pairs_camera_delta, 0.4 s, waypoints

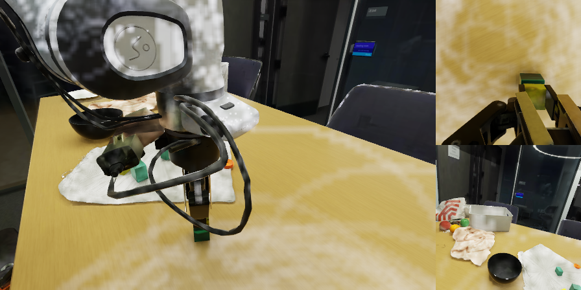R -33 119 389, 1 89 46, -14 -45 88, 25. Camera 334, -1 -89 -46

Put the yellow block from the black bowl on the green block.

position x=+0 y=+4 z=+3 rotation rx=-0.1 ry=+0.0 rz=-0.1 grip=-20
